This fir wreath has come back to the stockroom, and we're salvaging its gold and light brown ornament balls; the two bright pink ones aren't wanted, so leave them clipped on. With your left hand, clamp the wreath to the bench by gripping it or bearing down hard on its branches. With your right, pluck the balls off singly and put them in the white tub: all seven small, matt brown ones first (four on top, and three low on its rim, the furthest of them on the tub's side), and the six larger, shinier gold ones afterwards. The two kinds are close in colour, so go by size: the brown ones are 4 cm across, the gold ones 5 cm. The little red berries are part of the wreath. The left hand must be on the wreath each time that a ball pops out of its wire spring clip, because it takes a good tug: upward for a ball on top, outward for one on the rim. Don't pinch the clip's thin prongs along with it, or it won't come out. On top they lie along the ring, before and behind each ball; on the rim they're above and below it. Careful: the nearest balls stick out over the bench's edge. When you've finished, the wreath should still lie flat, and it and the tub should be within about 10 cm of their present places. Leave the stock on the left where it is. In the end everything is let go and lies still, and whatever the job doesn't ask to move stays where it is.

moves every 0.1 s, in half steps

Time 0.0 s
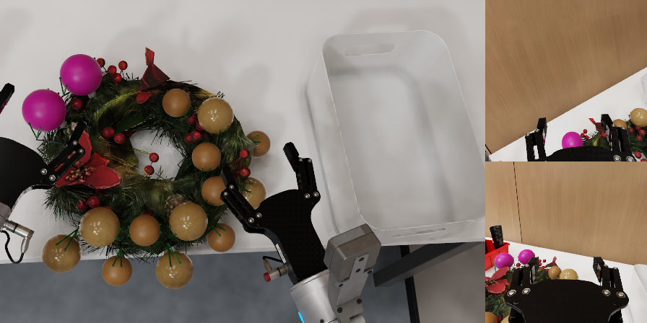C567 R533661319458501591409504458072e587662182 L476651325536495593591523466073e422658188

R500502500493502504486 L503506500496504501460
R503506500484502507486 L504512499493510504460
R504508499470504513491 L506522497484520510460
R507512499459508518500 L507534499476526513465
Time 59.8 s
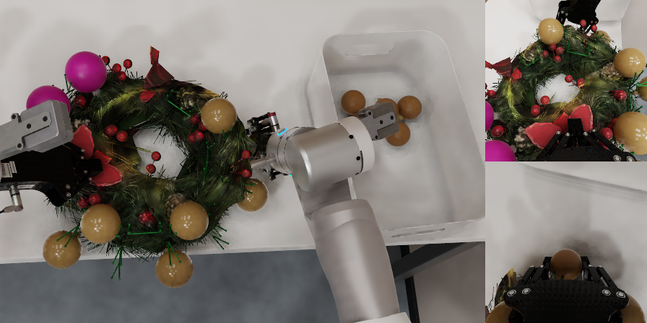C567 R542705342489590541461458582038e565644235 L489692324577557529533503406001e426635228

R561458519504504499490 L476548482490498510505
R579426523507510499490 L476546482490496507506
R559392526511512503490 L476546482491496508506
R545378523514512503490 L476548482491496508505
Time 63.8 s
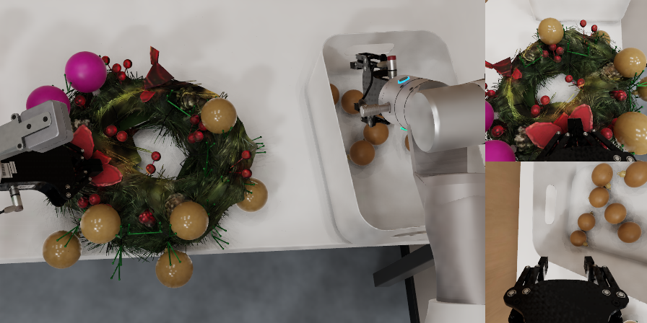C567 R570676353496582557476444579052e578640237 L489692324577557529533503406001e426635228

R425460425504488504519 L476546482490498507505
R415496412504484504512 L476546482490496510506
R413510409504484504500 L476546482490496510506
R411516408501484504500 L476546482491498508505
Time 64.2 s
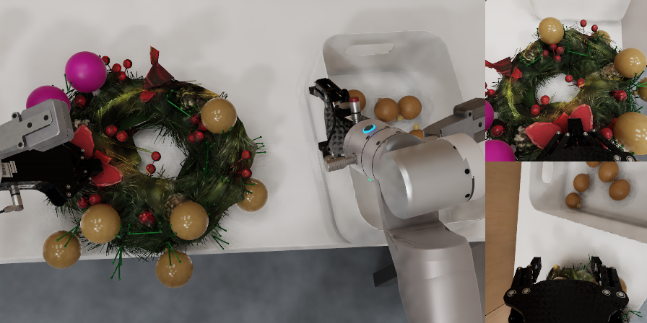C567 R554674337488580558470441575067e578651225 L489692324577557529533503406001e426635228

R408516405501482504500 L476546482491498508505
R410512406504482504500 L476546482491498508506
R413514406503482503500 L476546482491498508506
R413518406501482504500e524520448 L476546482491498508505
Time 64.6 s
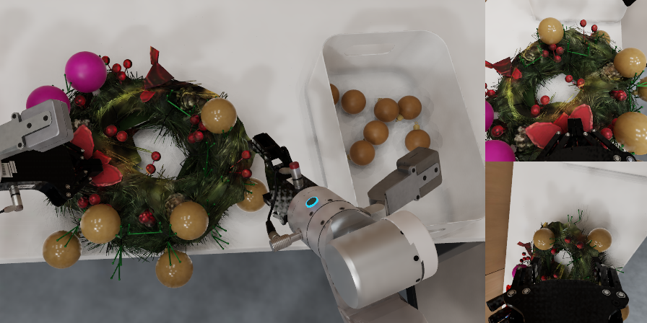C567 R535675318478578558463438569067e579658214 L489692324577557529533503406001e426635228

R414520408503482503500 L476546482491498508505
R424538423501484501500 L476546482491498508506
R431554439500486503500 L476546482491498508506
R458552466500490503500e517504477 L476546482491498508505
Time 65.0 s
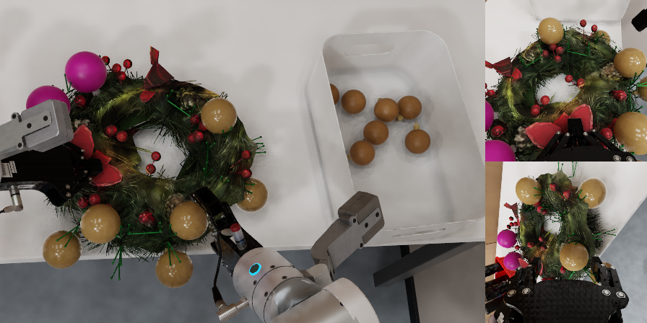C567 R521681306471577557457436564067e580661205 L489692324577557529533503406001e426635228

R480542489499494501500e524496493 L476546482491498508505
R503524500 L476546482491498508506
R500508500 L476546482491498508506
L476546482491498508505
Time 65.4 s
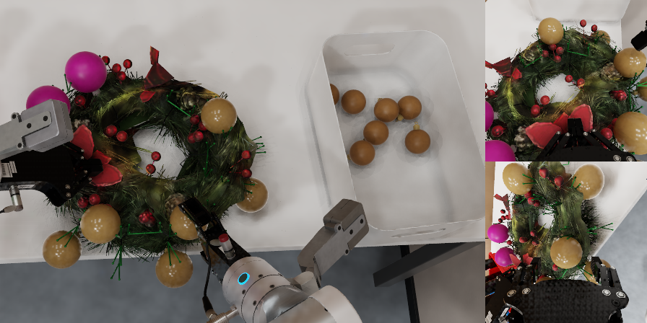C567 R519686304469577556455436563067e583660204 L489692324577557529533503406001e426635228

L476546482491498508505
L476546482491498508506
L476546482491498508506
L476546482491498508505
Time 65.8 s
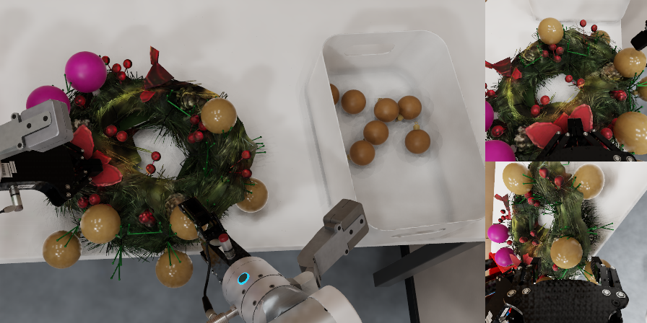C567 R519686304469577556455436563067e583660204 L489692324577557529533503406001e426635228

L476546482491498508505
R497514511503500500500 L476546482491498508506
R493526521 L476546482490496507506
R491532520 L476546482490496507505
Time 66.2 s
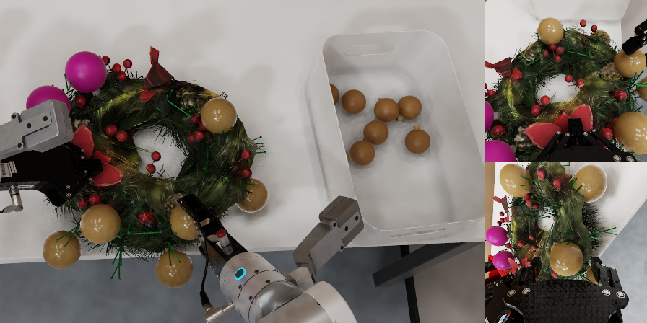C567 R518690307469576557456436562067e583660205 L489692324577557529533503406001e426635228

R487528518 L476546482491498508505
R489520514e501494516 L476546482491498508506
R491512508e506494514 L476546482491496508506
R500504506501500499460 L476546482491496508505
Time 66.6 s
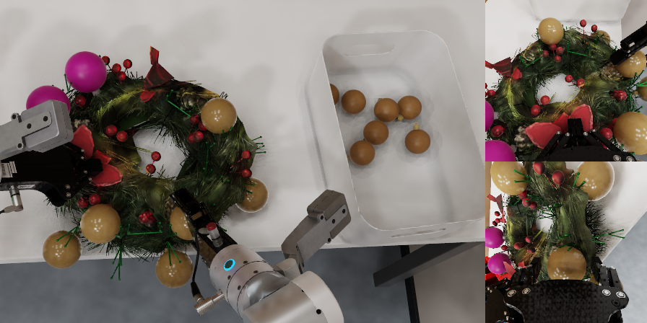C567 R516693309469576557456435562061e582660207 L489692324577557529533503406001e426635228

R500502503500500500460 L476548482490498507505
R500502500500500500460 L476546482490498507506
R500500500500500500460 L476546482491496508506
R500500500500500500460 L476546482490496510505
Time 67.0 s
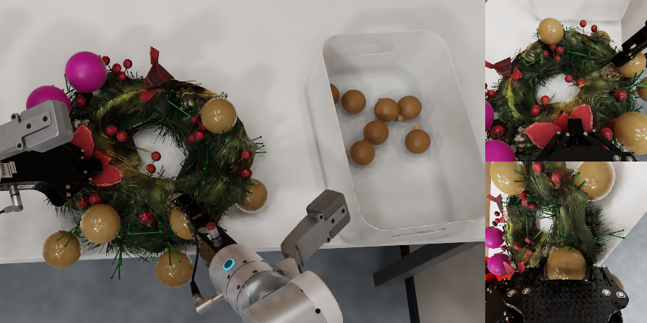C567 R516693309469576557456436562048e582660207 L489692324577557529533503406001e426635228

R500500500500500500460 L476546482490498507505
R500486503 L476546482490498507506
R497470506 L476546482491498508506
R501430510501494493490 L476546482491496508505
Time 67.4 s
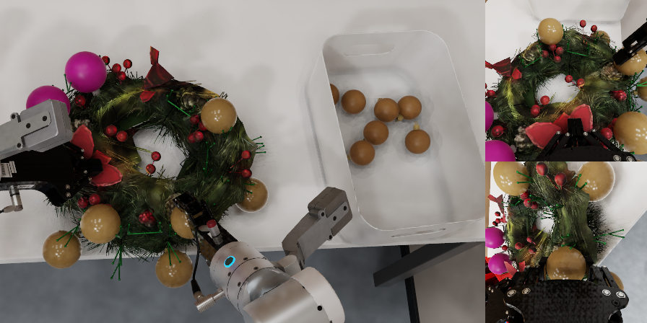C567 R516690309470578555454437563048e583658210 L489692324577557529533503406001e427635228

R508400511504488487490 L476546482491496508505
R542398528509484480490 L476548482491498508506
R572414538509482475490e562440560 L476546482489498508506
R599448551507484473490e580434547 L476546482489498508505
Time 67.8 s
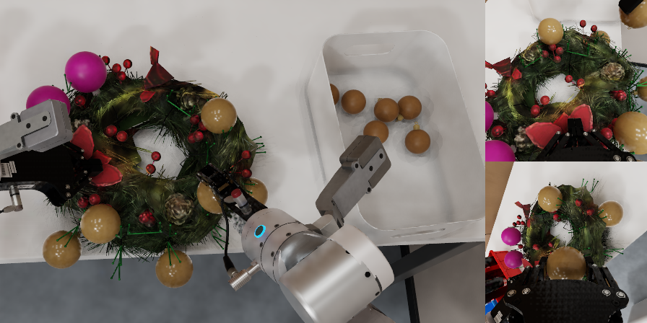C567 R523675313473580554441442556048e588652219 L489692324577557529533503406001e427635228

R613478557509482472490 L476546482491496508505
R619502554506482472490 L476546482491496508506
R619508551506484472490 L476548482491498508506
R619508551506484472490e557444509 L476548482491498508505
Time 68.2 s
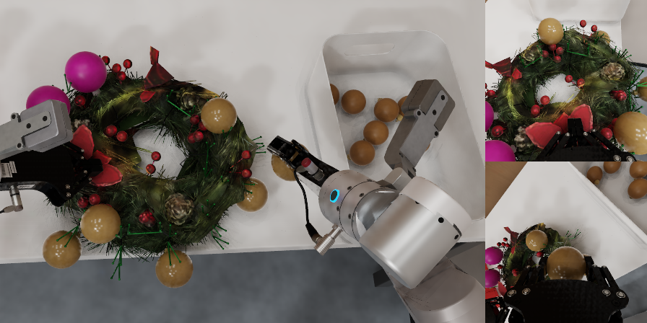C567 R548674325482581555421454541048e601641222 L489692324577557529533503406001e426635228

R617510550504484473490e552444510 L476546482491498508505
R622510551503484472490 L476546482491496508506
R617510550504484473490 L476546482491496508506
R610510548506484475490 L476546482490498510505
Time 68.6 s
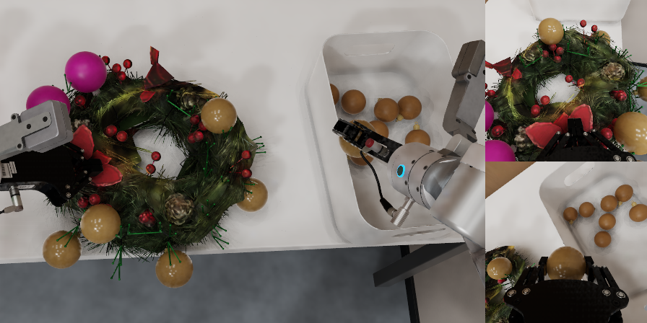C567 R571676335490582557409470528048e609632224 L489692324577557529533503406001e426635228

R606510544503484475490 L476546482489498508505
R576508531501490482490 L476546482490498507506
R549502521501496490490 L476546482491498508506
R520502509 L476546482491496508505
